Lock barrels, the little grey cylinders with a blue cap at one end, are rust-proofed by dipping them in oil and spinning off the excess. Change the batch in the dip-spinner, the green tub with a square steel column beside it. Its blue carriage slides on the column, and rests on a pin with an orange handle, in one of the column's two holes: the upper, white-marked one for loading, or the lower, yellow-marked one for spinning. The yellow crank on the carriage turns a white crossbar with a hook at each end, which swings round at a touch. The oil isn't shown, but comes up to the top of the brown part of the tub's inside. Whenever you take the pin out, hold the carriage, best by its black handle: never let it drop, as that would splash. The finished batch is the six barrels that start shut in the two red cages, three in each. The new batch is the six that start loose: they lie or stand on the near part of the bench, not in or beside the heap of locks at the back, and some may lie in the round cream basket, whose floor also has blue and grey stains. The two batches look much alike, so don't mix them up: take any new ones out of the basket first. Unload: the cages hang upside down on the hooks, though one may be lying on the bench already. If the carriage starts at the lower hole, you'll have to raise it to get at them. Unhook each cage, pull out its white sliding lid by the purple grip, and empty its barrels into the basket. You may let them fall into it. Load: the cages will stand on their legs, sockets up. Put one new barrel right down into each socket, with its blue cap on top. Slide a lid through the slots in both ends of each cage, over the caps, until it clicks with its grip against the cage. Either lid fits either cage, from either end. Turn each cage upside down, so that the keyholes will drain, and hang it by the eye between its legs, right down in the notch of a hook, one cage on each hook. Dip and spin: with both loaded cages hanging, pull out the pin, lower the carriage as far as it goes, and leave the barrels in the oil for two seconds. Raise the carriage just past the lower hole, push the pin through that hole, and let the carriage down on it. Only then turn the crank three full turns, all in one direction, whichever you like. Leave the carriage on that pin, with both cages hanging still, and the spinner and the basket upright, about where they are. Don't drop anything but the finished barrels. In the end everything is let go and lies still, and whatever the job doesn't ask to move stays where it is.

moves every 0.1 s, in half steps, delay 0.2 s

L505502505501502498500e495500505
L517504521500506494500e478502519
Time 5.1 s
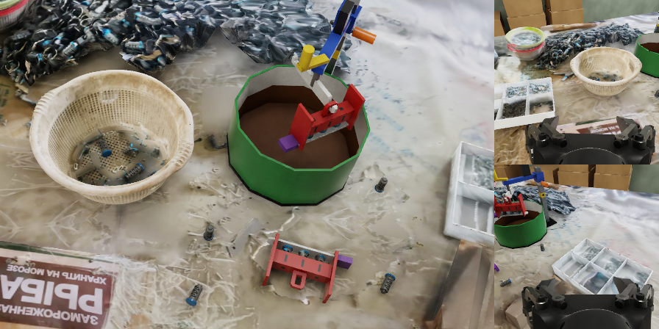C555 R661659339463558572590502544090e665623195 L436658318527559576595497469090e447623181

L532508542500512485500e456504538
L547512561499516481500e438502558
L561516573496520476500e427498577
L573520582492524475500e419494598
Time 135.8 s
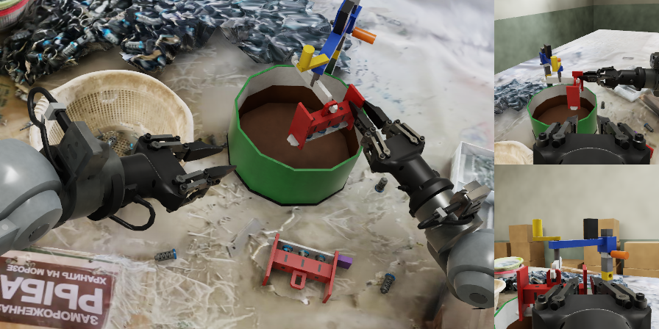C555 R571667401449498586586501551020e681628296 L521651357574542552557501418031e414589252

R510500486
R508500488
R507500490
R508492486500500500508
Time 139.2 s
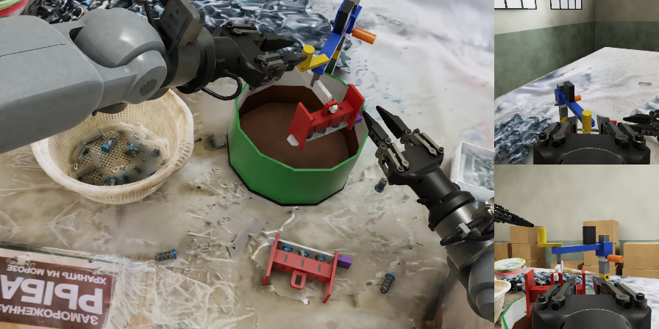C555 R575663394449498586586501551027e686625289 L544642398577535553557499418031e433578297

L509508507
L509506507
L507506506
L507506506
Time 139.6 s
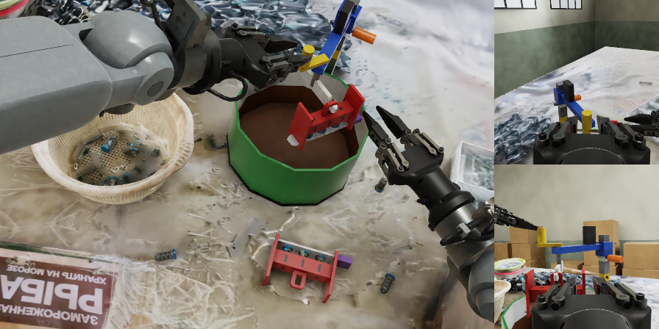C555 R575663394449498586586501551027e686625289 L546644400577535553557499418031e435579300

L505506504
L505504504
L505506504
L507506506
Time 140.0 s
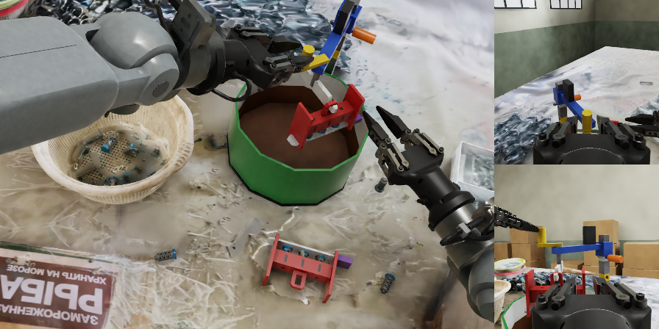C555 R575663394449498586586501551027e686625289 L547645401577535553557499418031e436579301

L507506504
L507504506
L505504504
L505506504
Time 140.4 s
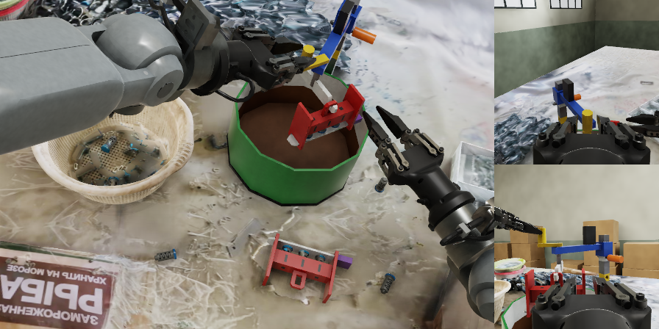C555 R575663394449498586586501551027e686625289 L548646402577535553557499418031e437579303

L505506504
L503504503
L501500502502500501469
L502500501502500501469
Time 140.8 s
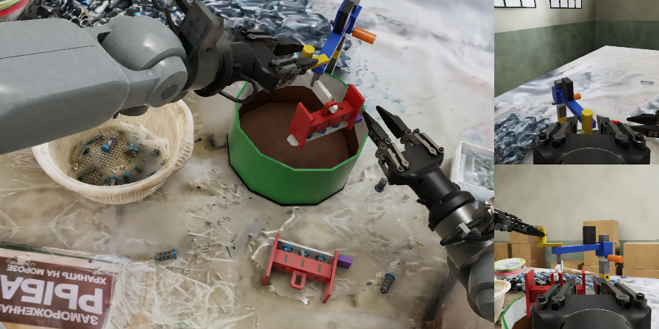C555 R575663394449498586586501551027e686625289 L549647402577535553557499418031e438580304

L501500498500500500479
L501500498500500500484
L502500499500502500484
L502500499500502500484
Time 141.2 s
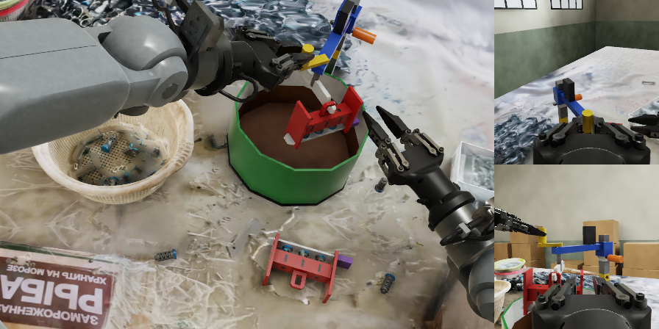C555 R575663394449498586586501551027e686625289 L549647403577534553557500418017e438580304

hold
hold
hold
hold
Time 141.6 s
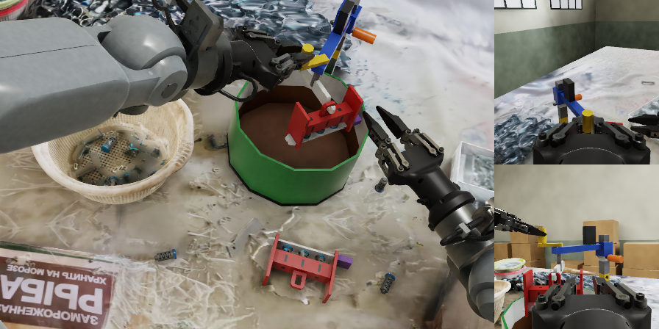C555 R575663394449498586586501551027e686625289 L549647403577534553557499418017e438580304

hold
L501500496
L504500495
L507500491
L508500488
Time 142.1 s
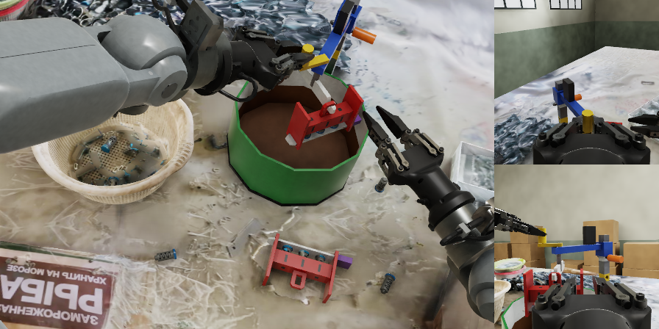C555 R575663394449498586586501551027e686625289 L549647403577534553557499418017e438580304

L517500482
L522500481
L519500484
L519502493
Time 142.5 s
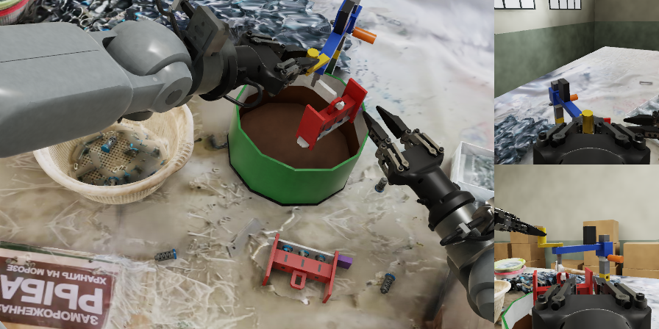C555 R575663394449498586586501551027e686625289 L551647400578534553556500417017e438580304

L522502494
L519500497
L518500503
L523500506
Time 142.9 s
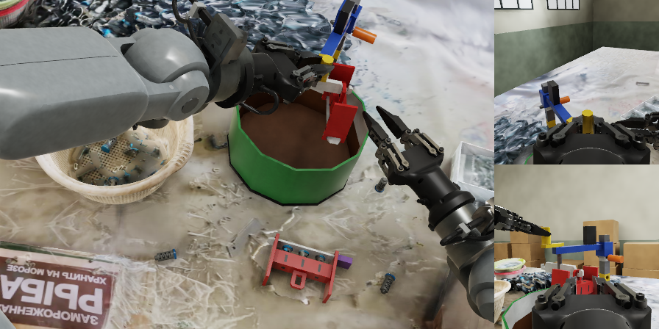C555 R575663394449498586586501551027e686625289 L556647398578534553556500417017e440579306

L519500505
L514500508
L515500513
L517500515
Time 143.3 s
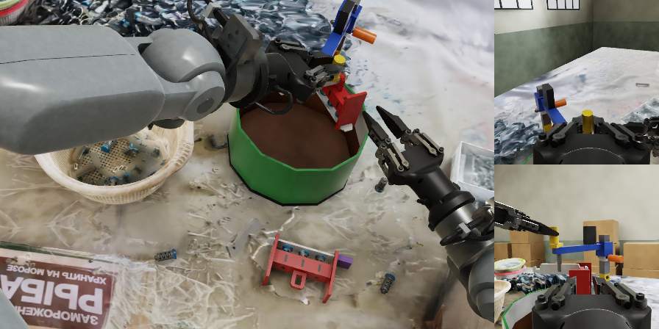C555 R575663394449498586586501551027e686625289 L560647399578534553556500417017e443579308

L508500508
L506500510
L504500514
L506500514
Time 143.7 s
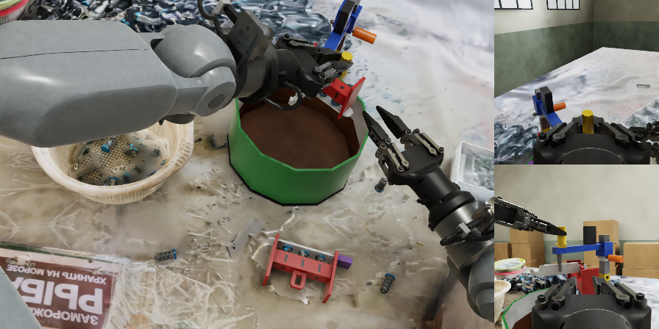C555 R575663394449498586586501551027e686625289 L563647401578534553556500417017e445579311

L504500514
L503500511
L501500511
L499502510
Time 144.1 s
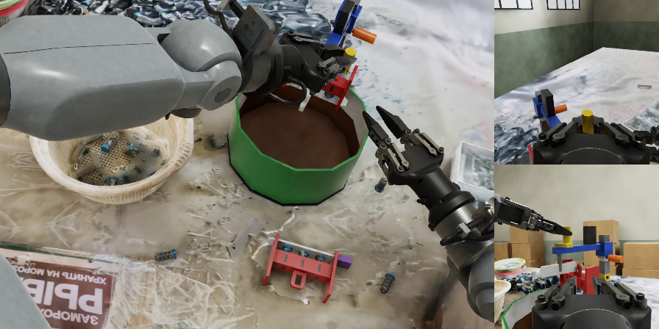C555 R575663394449498586586501551027e686625289 L565647404578534553556500417017e447580312

L499500512
L499500512
L499500512
L497502510
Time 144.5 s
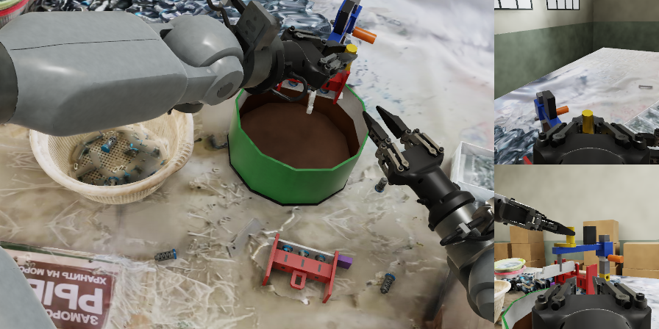C555 R575663394449498586586501551027e686625289 L565647405578534553556500417017e448580313

L497502510
L498500508
L497500510
L497502510
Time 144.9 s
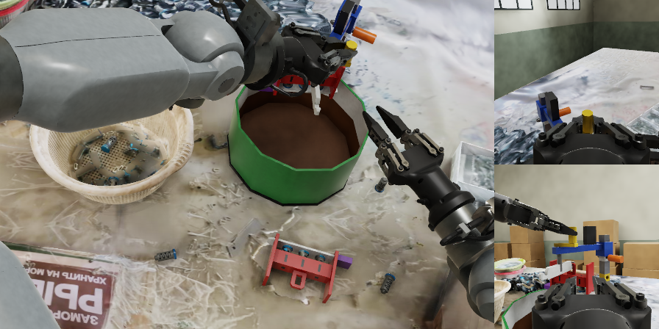C555 R575663394449498586586501551027e686625289 L565647407578534553556500417017e449580314

L497502512
L496500507
L497500503
L497502503
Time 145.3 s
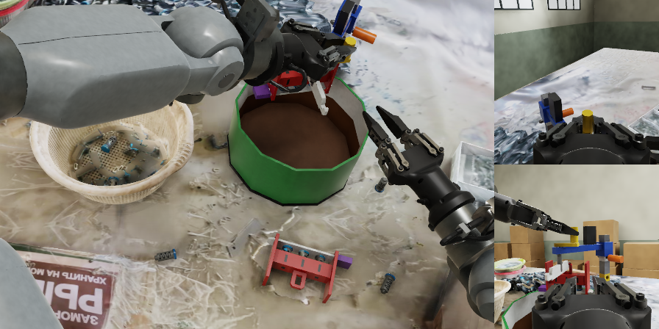C555 R575663394449498586586501551027e686625289 L565647409578534553556500417017e449580315

L497502503
L497500503
hold
hold
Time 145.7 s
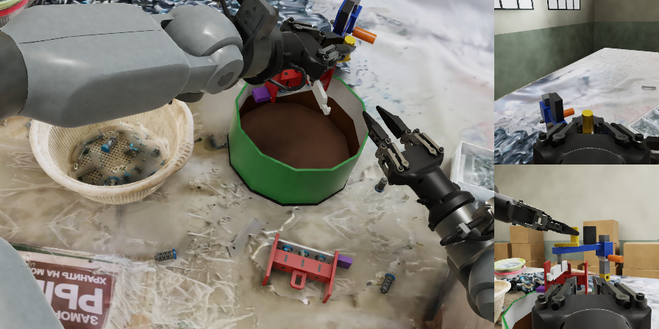C555 R575663394449498586586501551027e686625289 L565647409578534553556500417017e449581315

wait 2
L498502501500498500514
L498502501500498500514
L498500499500500500513
hold
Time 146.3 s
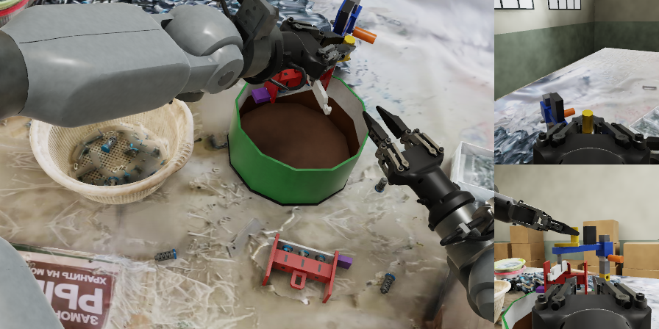C555 R575663394449498586586501551027e686625289 L565647410578534553557500418021e449581315

hold
hold
hold
hold
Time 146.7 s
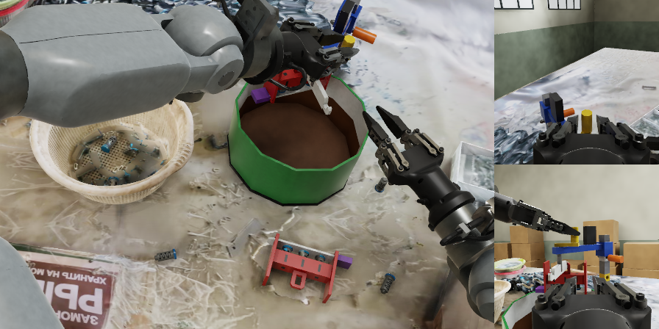C555 R575663394449498586586501551027e686625289 L565647409578534553556500417030e449580315

L494490498
L491480495
L490472493
L492470492
L492470492
L494474492
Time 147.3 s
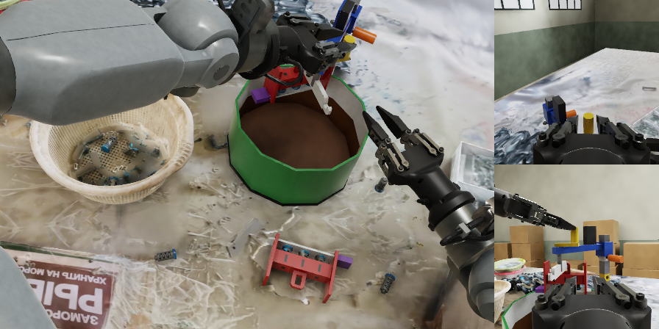C555 R575663394449498586586501551027e686625289 L563643409577534553557500418030e448579313

L497486495
L501494496
hold
hold
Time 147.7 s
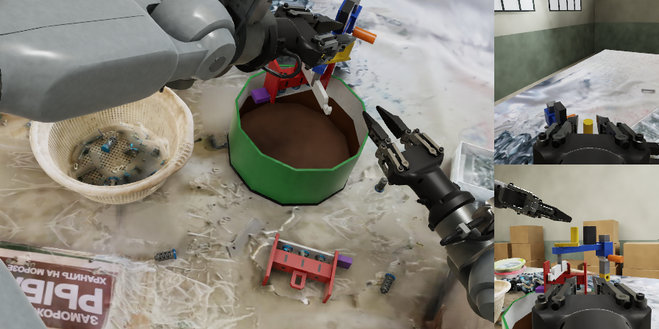C555 R575663394449498586586501551027e686625290 L561640408578534553557500418030e446577311

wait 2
R484494498503494497500e499498504
R444478486510480488500e496496515
R395458469520464479500e490492530
R357448448529448471500e483488545
R338456426536438460500e479480554
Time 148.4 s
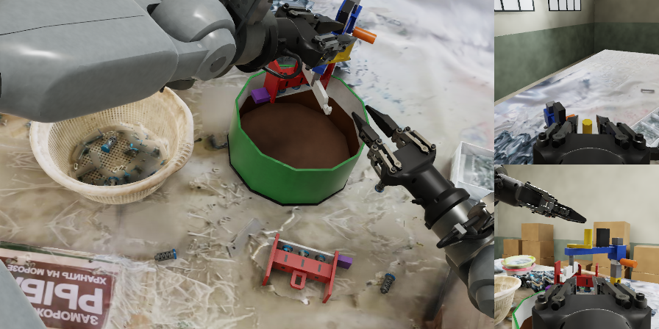C555 R567661392441498581580493559027e685624291 L562639407578534553556500417030e446577311

R349478416541436449500e475468561
R372506415544438440500e472456565
R410530427543444433500e471446560
R449546451542452433500e470438554
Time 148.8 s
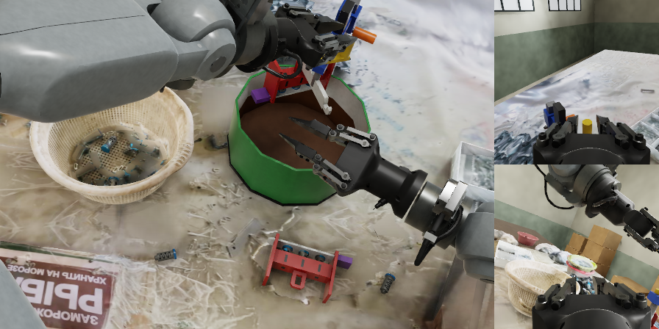C555 R537658375412507547540455580027e681619301 L562639407578534553556500417030e446577311

R485550479539462436500e473436544
R512546503533474443500e476440535
R520532516525484455500e481450524
R516516517516492473500e488468513
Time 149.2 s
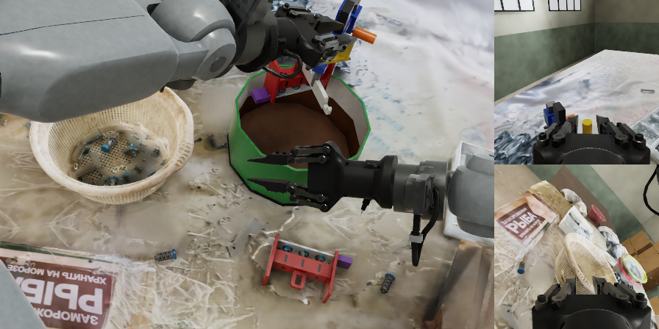C555 R529669366412541525486428568027e676608310 L562639407578534553556500417030e446577311

R506502510507498490500e494484507
hold
hold
hold
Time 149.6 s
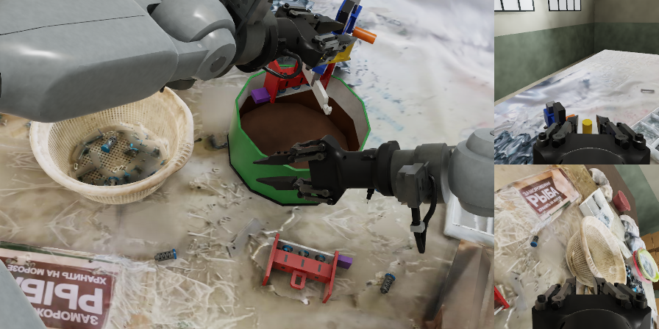C555 R532672368419553525470426560027e674602313 L562639407578534553556500417030e446577311

hold
R494506492499496496500e493496509
R480524474497486487500e474486528
R465546453495476474500e448472554
R460564435495466459500e417454574
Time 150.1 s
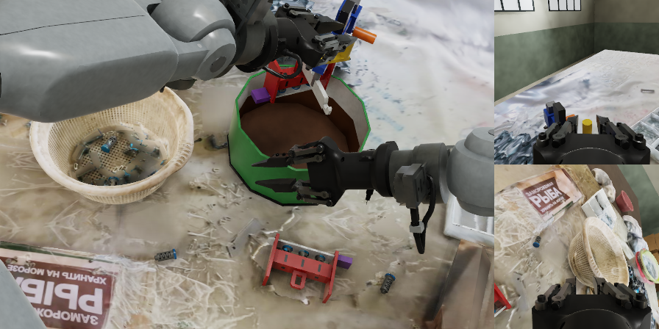C555 R531674366420555523467427560027e672601315 L562639407578534553556500417030e446577311

R469574425496458447500e392438584
R489574426499456437500e370424580
R515566440502460432500e357414568
R535550456505462431500e351410550
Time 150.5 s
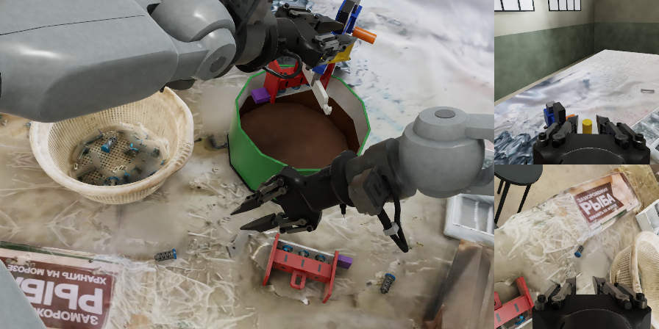C555 R527688353439579502433447551027e656592327 L562639407578534553556500417030e446577311

R551534475508468434500e355414530
R554516492512476441500e372426514
R548504501511482453500e399444503
R528498504508488473500e436466499
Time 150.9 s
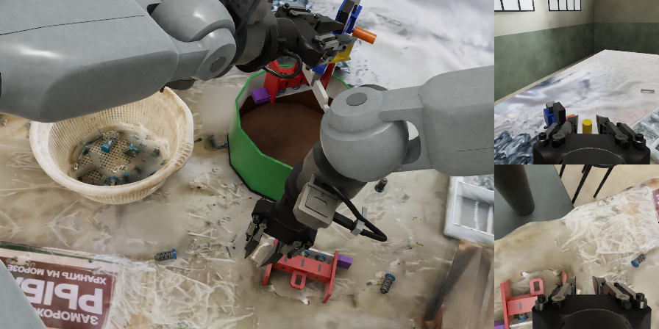C555 R537698344483598495406485532027e630577337 L562639407578534553556500417030e446577311

R509498505503496488500e471484498
hold
hold
hold
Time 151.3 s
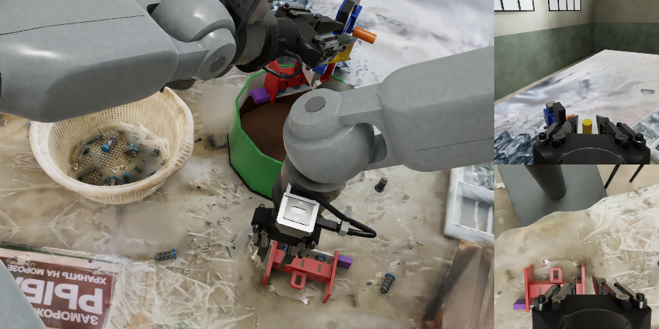C555 R542698344500600498403501525027e618570337 L562639407578534553556500417030e446577311

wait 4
R502512501
R502524501
R504528501
R502528499500500500493e507534512
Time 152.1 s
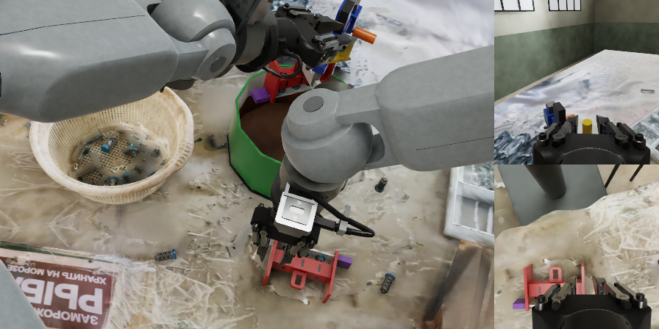C555 R542699345501600498403501526027e618571337 L562639407578534553556500417030e446577311

R500530500500500500493e508540515
R497532495498500501495
R499532498
R500532500
